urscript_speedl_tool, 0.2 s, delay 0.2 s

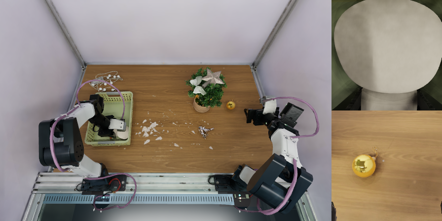R 431 712 419, -9 59 81, 99 2 10, 88. L -266 828 355, 28 96 -2, 0 -2 -100, 43. Camera 849, 0 86 51, 100 0 0

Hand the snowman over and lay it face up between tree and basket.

speedl(in_tool([0.027, -0.084, -0.039, 0.32, 0.12, -0.08]), a=5) # right
rq_move(0) # right
speedl(in_tool([0.031, -0.001, -0.116, 0.03, 0.30, -0.03]), a=5) # left
rq_move(164) # left
